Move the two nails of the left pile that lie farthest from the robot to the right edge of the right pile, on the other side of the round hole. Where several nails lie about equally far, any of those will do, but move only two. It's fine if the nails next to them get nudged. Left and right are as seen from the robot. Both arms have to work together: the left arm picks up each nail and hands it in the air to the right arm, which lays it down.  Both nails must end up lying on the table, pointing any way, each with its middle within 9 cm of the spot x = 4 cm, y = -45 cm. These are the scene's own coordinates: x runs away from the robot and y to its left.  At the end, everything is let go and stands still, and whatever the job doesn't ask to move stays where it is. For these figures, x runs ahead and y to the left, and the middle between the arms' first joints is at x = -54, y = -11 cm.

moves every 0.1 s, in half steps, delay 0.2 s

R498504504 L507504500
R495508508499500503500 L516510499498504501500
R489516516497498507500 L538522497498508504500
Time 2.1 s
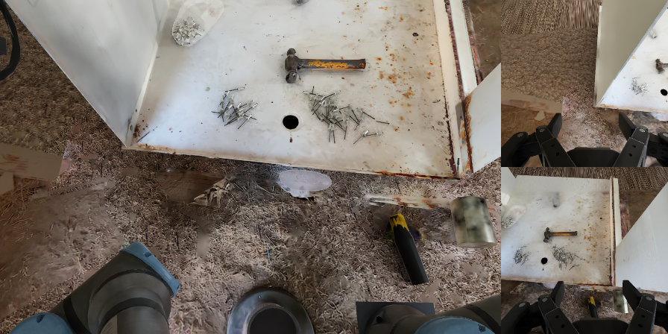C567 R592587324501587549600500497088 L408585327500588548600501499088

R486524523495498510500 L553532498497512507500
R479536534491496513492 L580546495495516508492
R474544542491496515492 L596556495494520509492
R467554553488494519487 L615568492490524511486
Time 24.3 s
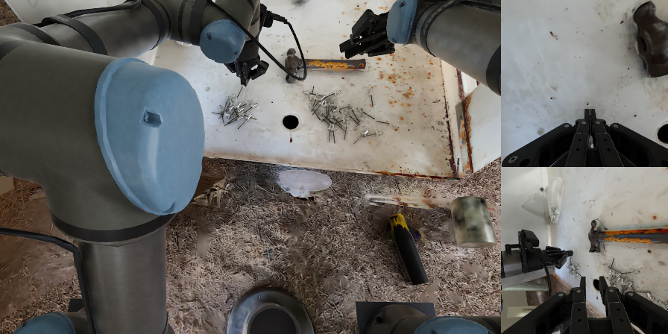C567 R553653387426567501567574499024 L495681388503600499592497461004

L605450521489478453497
L614456521489476448497
L614460521488476446497
L614458521489474445497
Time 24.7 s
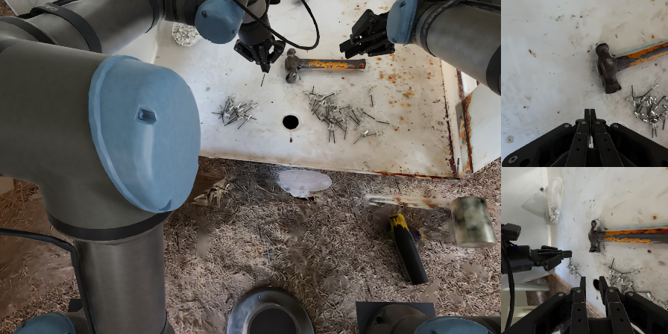C567 R553653387426567501567574499024 L512672390529596496592471473004

L615458522488476446497
L604460520488478451497
L596464518489480455497
L570472513494484468497
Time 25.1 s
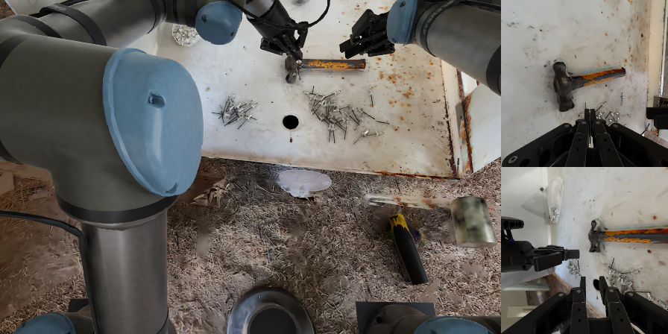C567 R553653387426567501567574499024 L532665394560580496580440489004

L549484507496490479497
L520494502499496491497
L509498499
hold
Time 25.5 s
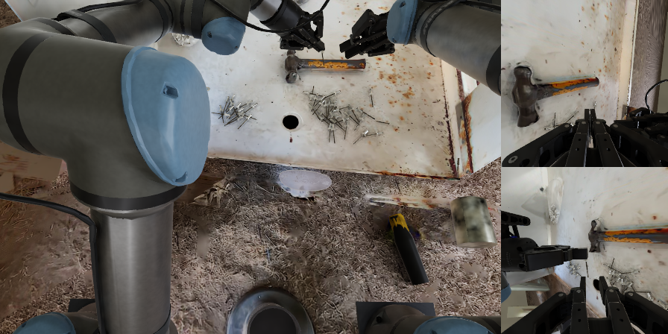C567 R553653387426567501567574499024 L544660396574567499567426499004

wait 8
R494504499503498501500
R488508500503496501500
R476518499507492500500
R467526500507490500500
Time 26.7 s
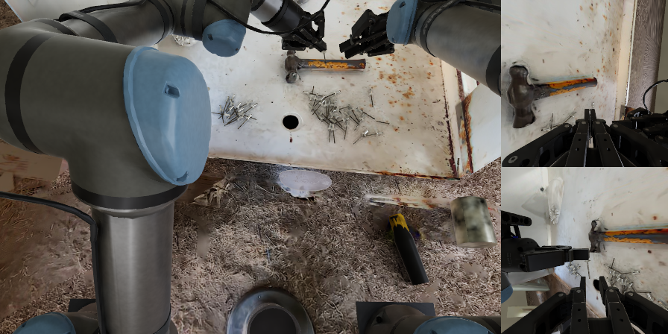C567 R552653387426567501567574500024 L545660396575567500567425499004

R461532498509490499500
R461532498507492500500
R468528498
R476526499
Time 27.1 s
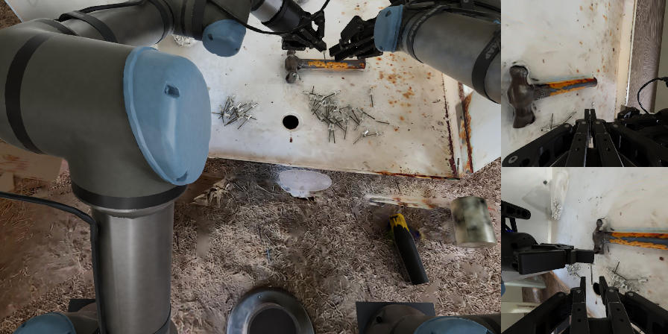C567 R546656387426567500567574507024 L545660396575567500567425499004

R486518500
R490514499
R494508499
R497508499
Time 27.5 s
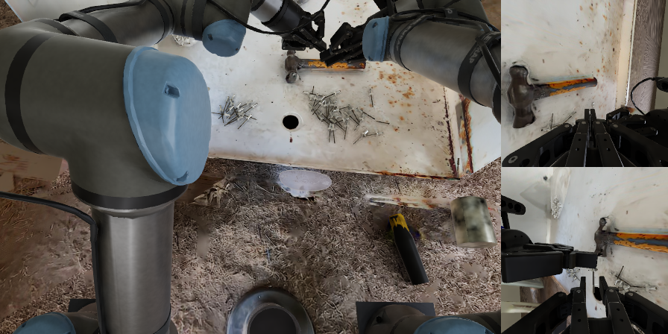C567 R542660387426567500567574509024 L545660396575567500567425499004

R500506500
R502504499
hold
hold
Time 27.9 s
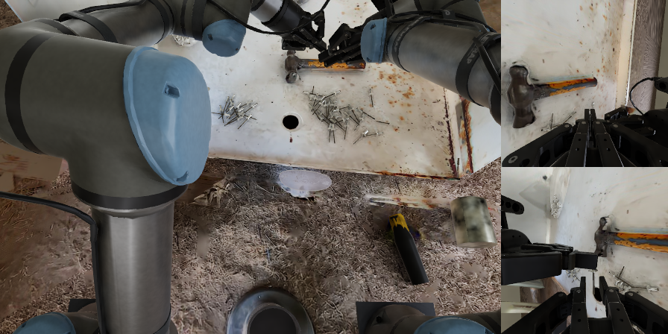C567 R542660387426567500567574509024 L545660396575567500567425499004

R500504500500500500476
R500504500500500500476
R500504500500500500477
R502504499497500499492
hold
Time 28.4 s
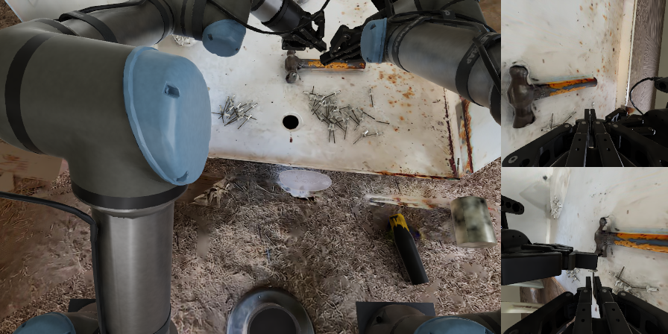C567 R542661387426567501567574509005 L545660396575567500567425499004

hold
hold
L499500503500500500514
L498500501500500500509
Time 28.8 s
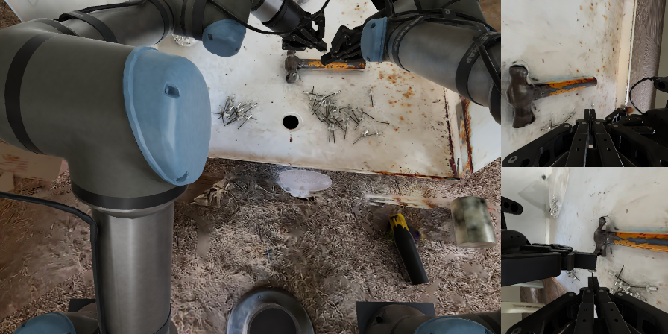C567 R542661387426567500567574509002 L545660396575567500567425499004

L498500501500500500521
L498500501500500500511
L494494501500500500510
L487488501500500500505
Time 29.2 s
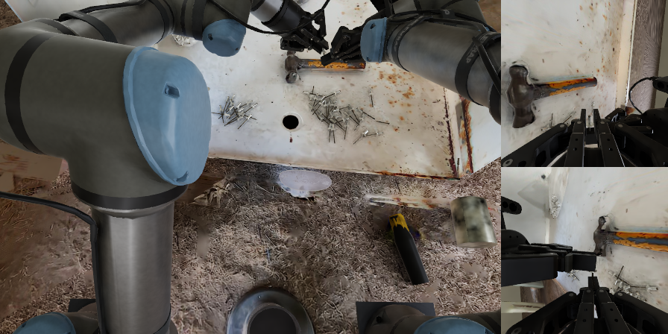C567 R542661387426567500567574508002 L545660396575567500567425499017

R512504497500500493498 L467474500500500507507
R526510493501502487498 L451466497500500514507
R560524483500504469498 L429456492500500531523
R585534478500506458498 L422450492501500539517
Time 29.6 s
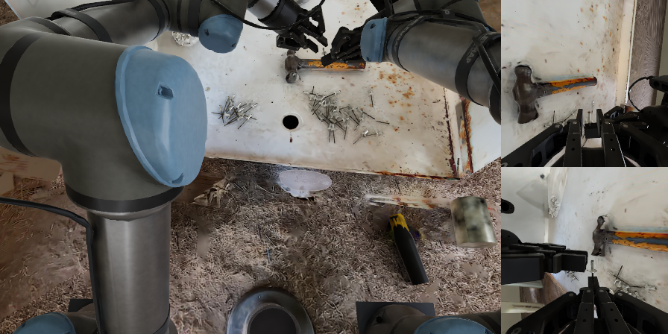C567 R543662386427569500568572508002 L541657396573568499568427499028

R608542473497506446498 L413446489501500551535
R614544471497506443498 L414448487501500551523
R616544470496506441498 L418450485501500551535
R615544468497506443498 L423454487501500547523
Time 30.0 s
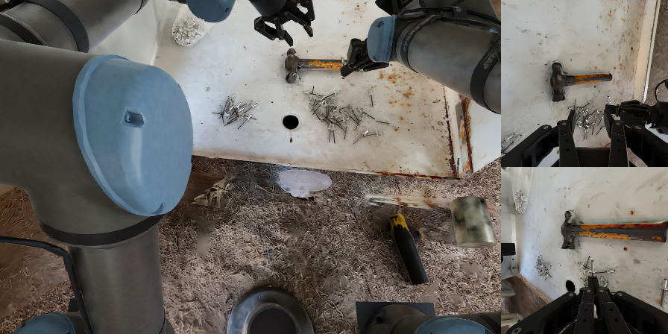C567 R558668383448585501585552505002 L527649394553585499585447499054

R611544471498508444498 L444466490501500535521
R610544472498508444498 L461476494500500523511
R583542479499506456498 L483490499502500511505
R563540484499504468498 L493494500
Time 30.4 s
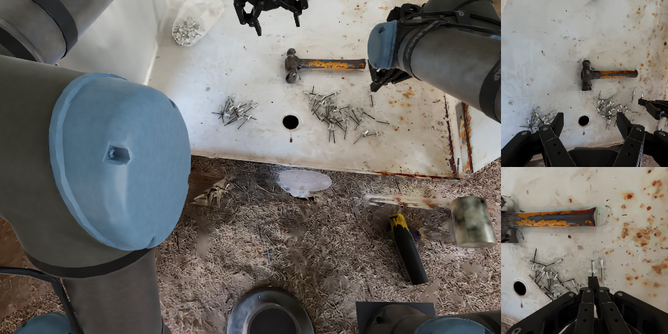C567 R579677377482598500598518501002 L515642392529596500596471499085

R530538491500502486498
R512540497499500494498
R499530498
R498520501
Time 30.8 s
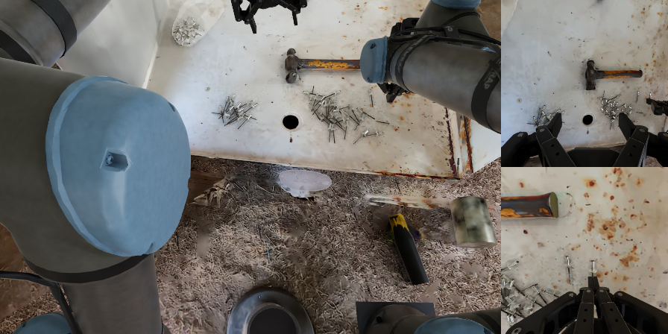C567 R590684374500600500600500498002 L513641391526597500597474499088

R500506500
R500504500
hold
hold
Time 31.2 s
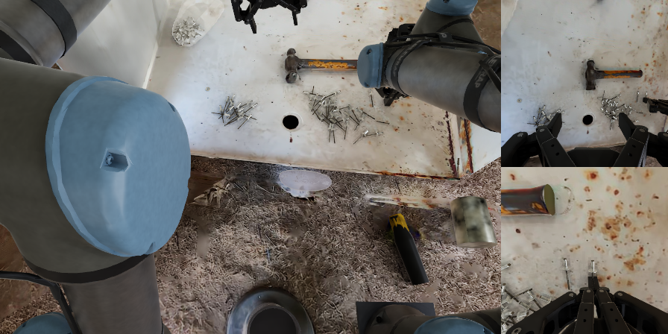C567 R590688374500600499600500499002 L513641391526597500597474499088

R500500500500500500514
R500500500500500500511
R500500500500500500522
R500498500500500500511
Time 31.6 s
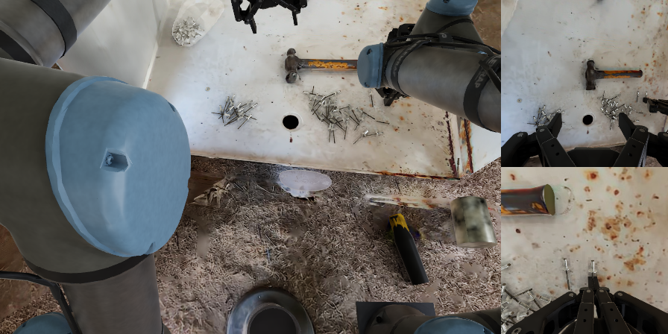C567 R590688374500600499600500499008 L513641391526597500597474499088

R500490500500500500511
R500480500
R499456498502500499505
R500438496503500501505
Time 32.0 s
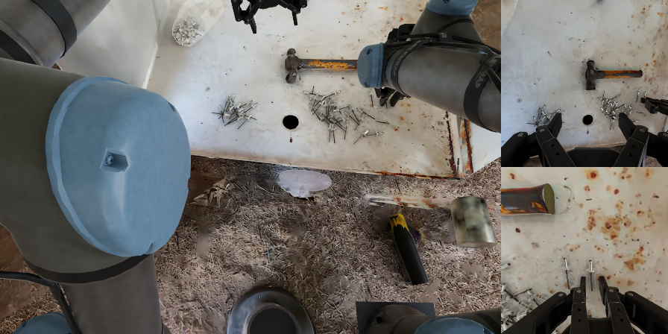C567 R590687374500600499600500499024 L513641391526597500597474499088

R499426484502500499520
R499426475500500500516
R498430463500500500535
R498434459500500500524
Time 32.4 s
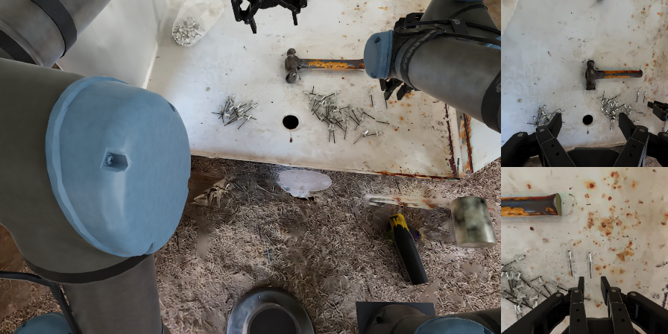C567 R589677372500600500600500499035 L513641391526597500597474499088

R500436458500500500537
R499438461500500500525
R501454471500500500524
R499468479500500500515
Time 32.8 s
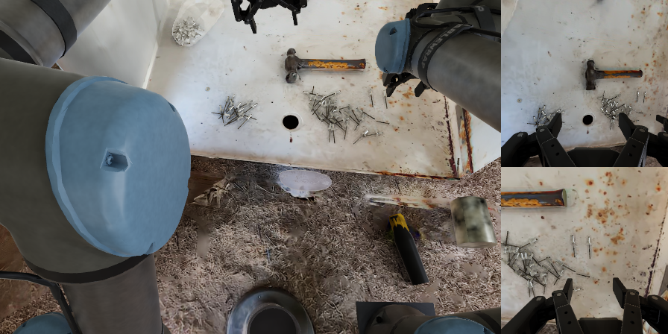C567 R589665365500600499600500499069 L513641391526597500597474499088

R499486491500502500506
R500492496
hold
hold
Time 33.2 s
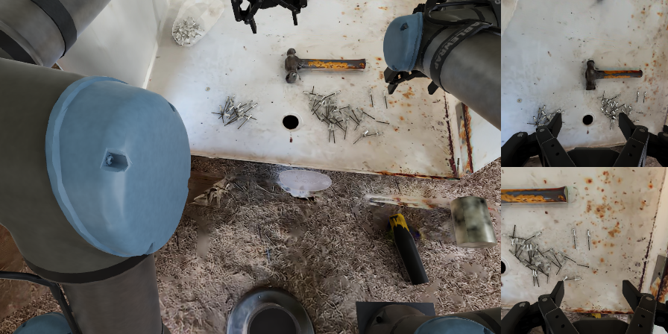C567 R589660362500600499600500499088 L513641391526597500597474499088

hold
hold
hold
hold
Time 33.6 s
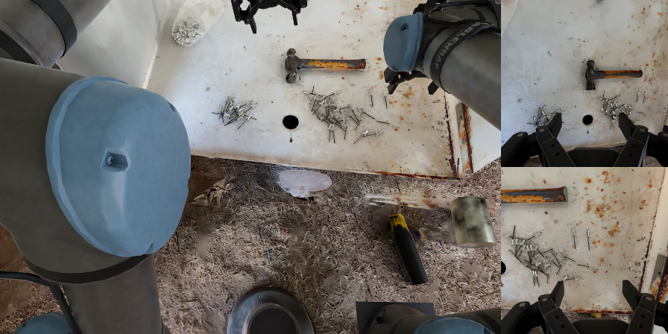C567 R589660362500600499600500498088 L513641391526597500597474499088

hold
hold
hold
hold
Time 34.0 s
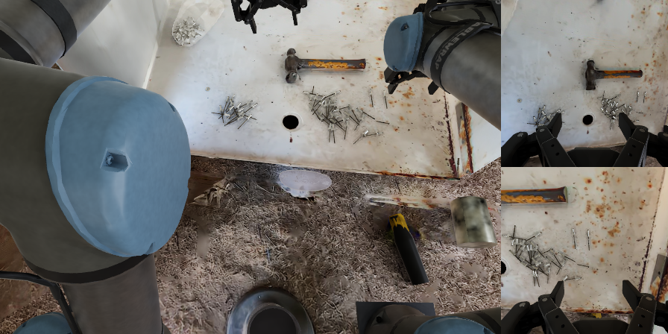C567 R589660362500600499600500498088 L513641391526597500597474499088

hold
hold
hold
hold
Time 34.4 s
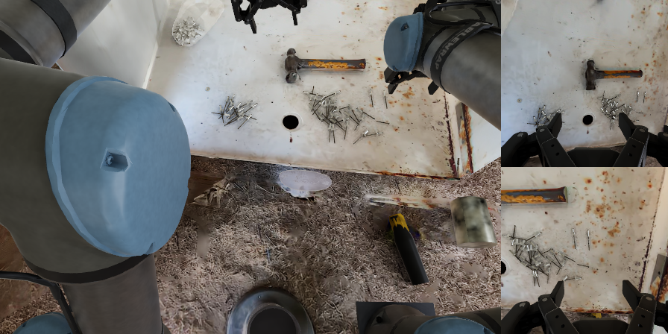C567 R589660362500600499600500498088 L513641391526597500597474499088

done
